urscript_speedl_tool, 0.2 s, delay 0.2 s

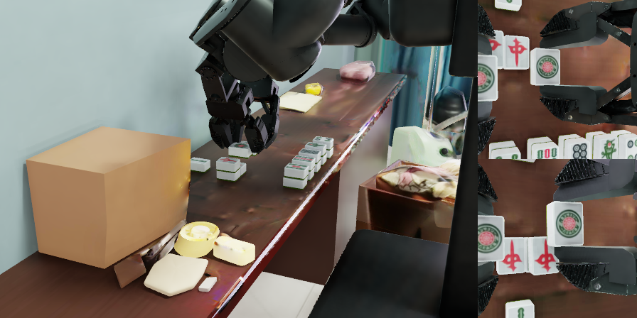R 21 418 1215, -18 88 -44, -92 0 38, 45. L 6 396 1142, 18 88 44, 92 0 -38, 45. Camera 478, 0 35 94, 100 0 0

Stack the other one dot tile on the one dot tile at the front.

speedl(in_tool([0.014, -0.066, -0.007, -0.05, 0.02, 0.03]), a=5) # right
rq_move(154) # right
speedl(in_tool([-0.052, 0.137, 0.010, 0.01, 0.00, 0.03]), a=5) # left
rq_move(154) # left
